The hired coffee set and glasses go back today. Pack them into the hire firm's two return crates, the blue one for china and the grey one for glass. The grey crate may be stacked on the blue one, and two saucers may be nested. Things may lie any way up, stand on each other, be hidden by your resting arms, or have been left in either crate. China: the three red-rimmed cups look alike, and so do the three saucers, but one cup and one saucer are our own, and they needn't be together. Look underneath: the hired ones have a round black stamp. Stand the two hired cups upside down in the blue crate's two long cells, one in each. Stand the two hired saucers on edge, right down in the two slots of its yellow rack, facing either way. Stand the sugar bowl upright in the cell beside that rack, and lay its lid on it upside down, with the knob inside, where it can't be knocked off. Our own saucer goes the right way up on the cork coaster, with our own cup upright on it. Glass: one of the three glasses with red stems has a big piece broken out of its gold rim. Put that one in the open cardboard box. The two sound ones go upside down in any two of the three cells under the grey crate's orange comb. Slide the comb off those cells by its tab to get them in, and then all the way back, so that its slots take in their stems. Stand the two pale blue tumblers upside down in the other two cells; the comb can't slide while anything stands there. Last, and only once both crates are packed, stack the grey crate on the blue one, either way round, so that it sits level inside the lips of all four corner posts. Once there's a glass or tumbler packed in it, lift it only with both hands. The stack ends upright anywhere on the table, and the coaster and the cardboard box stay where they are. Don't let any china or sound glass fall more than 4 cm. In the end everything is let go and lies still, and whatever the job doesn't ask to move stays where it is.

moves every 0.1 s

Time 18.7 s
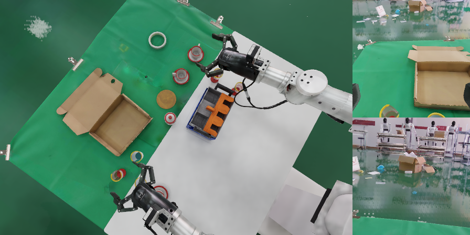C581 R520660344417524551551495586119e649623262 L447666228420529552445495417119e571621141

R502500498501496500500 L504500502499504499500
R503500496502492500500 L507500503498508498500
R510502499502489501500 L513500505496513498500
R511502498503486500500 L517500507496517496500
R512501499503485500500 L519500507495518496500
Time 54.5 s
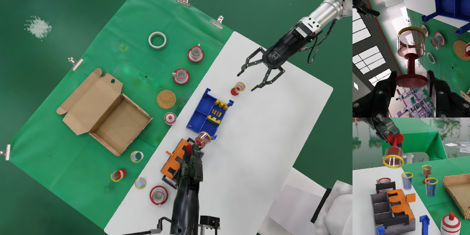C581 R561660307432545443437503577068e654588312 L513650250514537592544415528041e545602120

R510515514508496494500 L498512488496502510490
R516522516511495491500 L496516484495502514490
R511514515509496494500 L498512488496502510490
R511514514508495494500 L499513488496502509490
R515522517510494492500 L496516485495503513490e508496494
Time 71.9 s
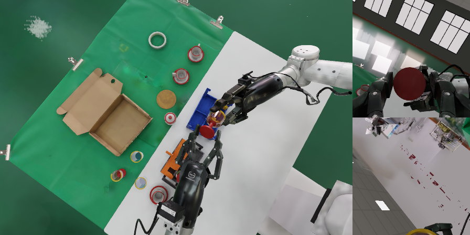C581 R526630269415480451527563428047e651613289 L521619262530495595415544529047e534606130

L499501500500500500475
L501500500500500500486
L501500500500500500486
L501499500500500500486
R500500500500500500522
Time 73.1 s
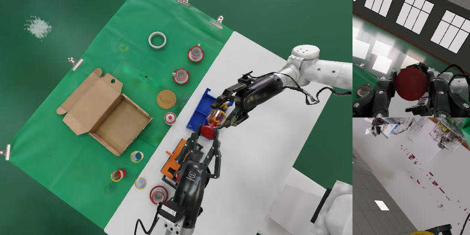C581 R526630269415480451527563428068e651613288 L522619262530495595415544529041e534605130

R517504510
R522508515502501500500
R524509516
R515513513508502500500 L500509497497500503490
R506516510514503499500 L500518494494499505490
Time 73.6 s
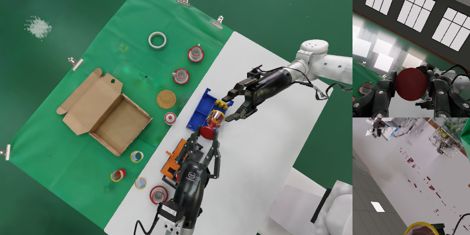C581 R536635276414484451526570433068e654611290 L521621262529499596413542527041e534604128

R499514506516502499500 L500527491491498507490
R495512502516502500500 L501533489489498509490
R495507501512502501500 L502525491491499507490
R495508500511501500500 L502524492492499507490
R494511501514501500500 L502531490490499508490
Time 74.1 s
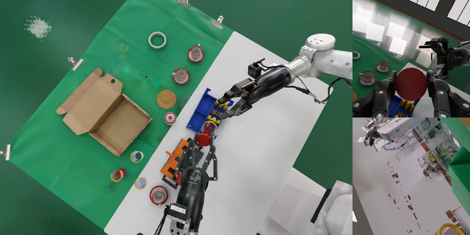C581 R533642277413498452524584452068e657609291 L521636257525520595407533517041e535598122

R495508501512501501500 L503527491491499506490
R495508501512501500505 L503526491490499507490
R493511501514501500505 L503532489488500508490
R495507500512500500500 L504525491491500506490
R495508500512500500500 L503525492491500507490
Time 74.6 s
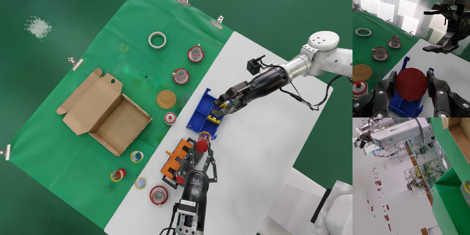C581 R530647278412509454524593472072e658607291 L522651252519540590403523510041e533591118

R494510501514500500500 L503532490488500508490
R495508500511499500500 L503525492491501506490
R494508500512499500500 L503523492491501507490e495494500
R492511501515499500500 L501531490488500508490
R494507499512499500500 L504522494492501506490
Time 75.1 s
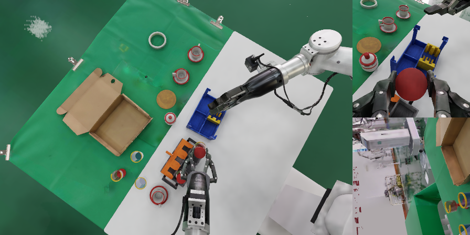C581 R527653279412520456525597494073e659606292 L522666247513559580401513506041e530587117

R495507499511498500500 L503523494491502506490
R494510500514497499500 L501530490488501508490
R494508500512498499500 L502521495492502507490
R493507499512498500500 L505522497493502505490
R493512499515496500500 L503530494491501505490
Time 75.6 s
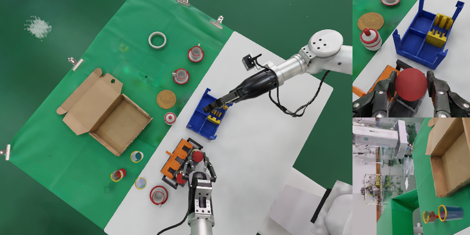C581 R524659280414532460526595519073e658605294 L522682242505574567400501507041e527589121

R494507499511497500500 L505521497494501503490
R493507500512497499505 L504516500
R492512500516495498505 L502519500
R490511500518494499505 L501515499
R490512500518494499500 L501506500
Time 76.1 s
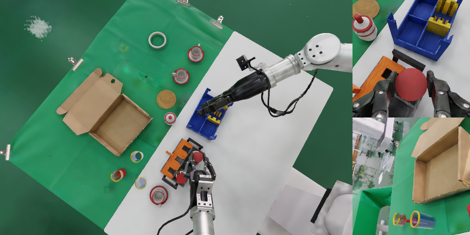C581 R520666282418545465527584546078e655603299 L523690242504577564400499507041e528594123

R491512499517493499500
R490512499517493498500
R490513499517493498500
R490511498517491498500
R490512499516491497500
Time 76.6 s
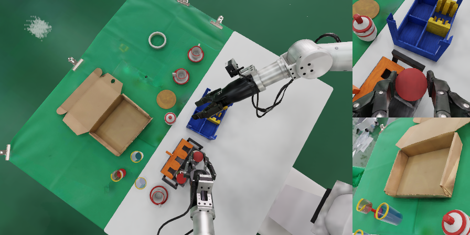C581 R516675284425560471523563574078e647602305 L523690242504576564400500507041e528594123

R488511498516491498500
R489512497516490497500
R490512497515490496500
R489512498515489497500
R490513498515489496500
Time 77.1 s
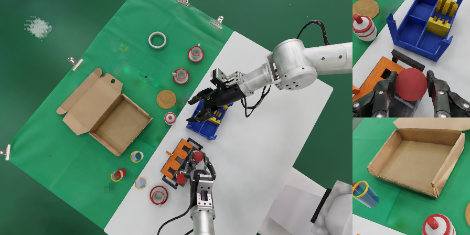C581 R511681284433571478512540591078e637604307 L523690242504576564400500507041e528594123

R491515500515489495500
R490513499514489496500
R491514500513489495500
R492513500511490495500
R493508501508493497500
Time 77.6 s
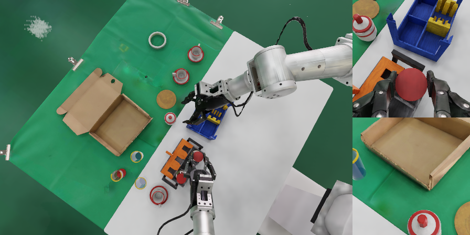C581 R507688285443581485496516599078e623607306 L523690242504576564400500507041e528594123

R496508501507494497500
R497508500507494497500
R496507500506495497500
R497507500505495498500
R498504500504496499500
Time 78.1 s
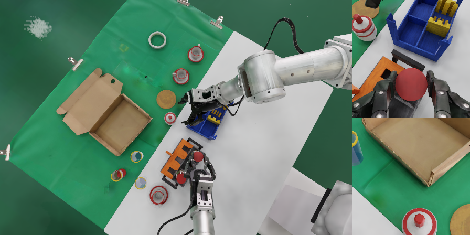C581 R504692285448585490487504599078e615607305 L523690242504576564400500507041e528594123

R499505500504496498500
R498506500505495497500
R498504501503497498500
hold
hold
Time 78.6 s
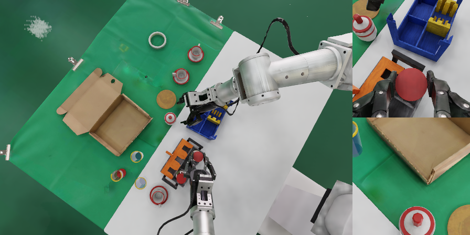C581 R503694286451587491483500598078e612607305 L523690242504576564400499507041e528594123

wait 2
L499504500
L499509501501500501490
L499509500
L502509498
L501507499
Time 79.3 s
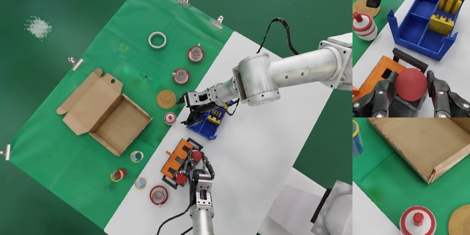C581 R503694286451587491482500598078e612607305 L522693242503576565400498507041e529596124

L502507499
L501511499
L501514499
L501515499
L500512500
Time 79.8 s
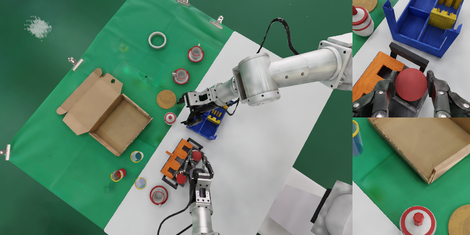C581 R504694286451587491482500598078e612607305 L523699242504576565400498508041e530598126

L500509500
L500506500
L500506499
L500507500
L500508500
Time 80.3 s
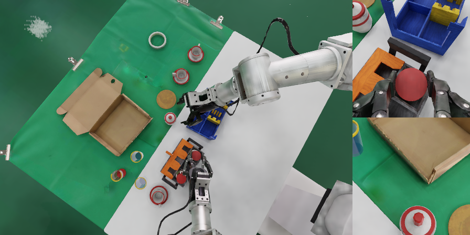C581 R504694286451587491482500598078e612607305 L522702242504576565400498508041e530600127

L500507500
L500504499
hold
hold
hold
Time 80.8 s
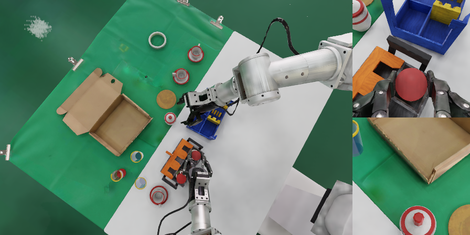C581 R504694286451587491482500598078e612607305 L522704242504576565400498507041e530600127

L501500500500500500514
L501500500500500500514
L501500500500500499512
L500500500500500499505
hold
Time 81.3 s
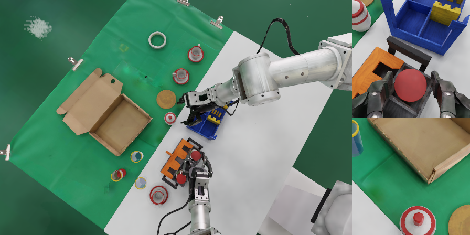C581 R504694286451587491482500598078e612607305 L522704243504576565400499507053e530600127

hold
hold
R496508499 L500491500
R491516498 L500481500
R487524496 L499473500
R486528496 L500472498
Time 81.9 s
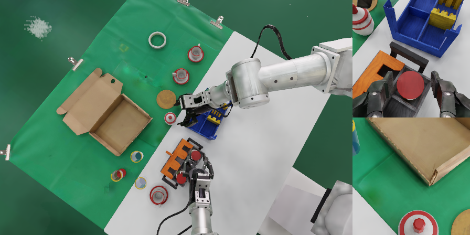C581 R500699285451587491482500598078e609609302 L522698242504576565400499507053e529598125

R486530497 L500469494
R487529497 L500467491
R489523498 L499473490
R490518498 L500478492
R491515499 L500488496
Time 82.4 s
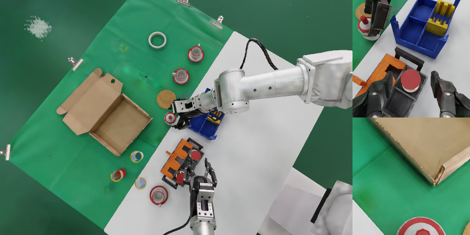C581 R494712284451587491482500598078e601612296 L522684238504576565400499507053e528587119

R492514499 L500496499
R495508500
R498503500
R499500500500500501465
R499499499500500501465
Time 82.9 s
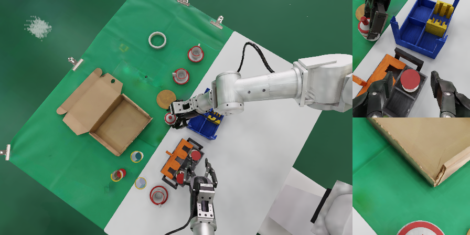C581 R491716283451587491482500598063e598612293 L522683237504576565400499507053e527587119

R500500499500500500475
R500500499500500500487
R500500499500500500487
R500500500500500500487
R500489500 L493500500498503501500
R500478500 L486500499496505502500
R499467500500497501490 L474498501493509504500
